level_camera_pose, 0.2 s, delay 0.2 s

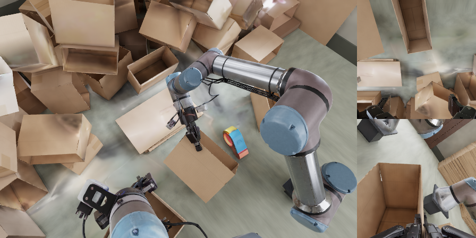R 84 889 330, 33 46 -82, -33 -76 -56, 4. L -140 600 106, -31 86 40, -80 0 -60, 88. Camera 1127, 0 89 46, 100 0 0
R521722332533546418467424444004 L465650276469586540420500440088

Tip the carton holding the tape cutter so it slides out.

R506730320553554434437473427000
